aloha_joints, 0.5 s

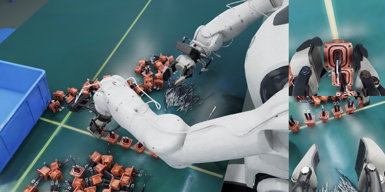R joints -47 -19 17 -102 -44 -27 -16, 377 -140 160, 36 89 -28, 93 -37 -1, 54. L joints 23 -82 -17 -46 22 25 -54, 574 86 46, 33 -6 -94, -17 -98 1, 40. Camera 144 727 1001, 25 -65 -72, -93 -36 0
[0.399, -1.439, -0.294, -0.808, 0.387, 0.438, -0.947, 0.33, -0.814, -0.334, 0.293, -1.776, -0.763, -0.480, -0.281, 0.45]

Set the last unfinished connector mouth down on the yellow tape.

[0.403, -1.438, -0.292, -0.810, 0.389, 0.440, -0.943, 0.21, -0.813, -0.334, 0.294, -1.776, -0.764, -0.480, -0.283, 0.45]
